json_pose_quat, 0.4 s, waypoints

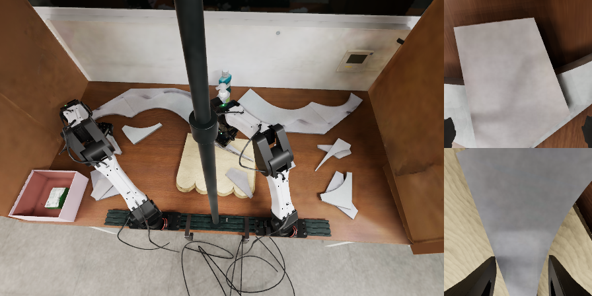R 348 -13 72, 2 1 -100, 79 -62 1, 36. L 342 557 34, 1 0 -100, 98 -18 1, 95. Camera -147 -30 916, 48 3 -87, 5 -100 -1
{"right": {"position": [0.348, -0.013, 0.072], "rotation": [0.001, 0.899, 0.437, 0.010], "gripper": 0.036}, "left": {"position": [0.342, 0.557, 0.034], "rotation": [0.002, 0.768, 0.640, 0.002], "gripper": 0.095}}

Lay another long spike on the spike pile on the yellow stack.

{"right": {"position": [0.348, -0.014, 0.061], "rotation": [0.004, 0.899, 0.437, 0.003], "gripper": 0.000}, "left": {"position": [0.343, 0.556, 0.023], "rotation": [0.000, 0.768, 0.641, -0.001]}}
